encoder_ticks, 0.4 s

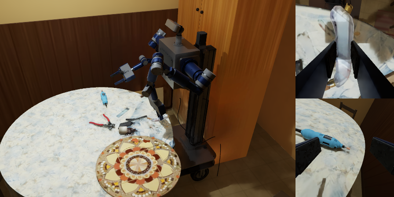R joints -139 69 120 -145 32 35 -15, 383 -401 129, 92 -2 -38, 11 -95 30, 86. L joints -39 99 61 -118 21 -27 -54, 179 146 73, -26 -3 -96, -13 99 1, 22. Camera 789 1534 1275, -29 -77 -56, -94 35 0
469,2835,3413,394,2412,2441,1881,86,1609,3170,2738,703,2283,1745,1428,22

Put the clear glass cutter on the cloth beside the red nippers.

468,2831,3416,397,2415,2438,1882,86,1613,3178,2724,803,2205,1670,1392,0
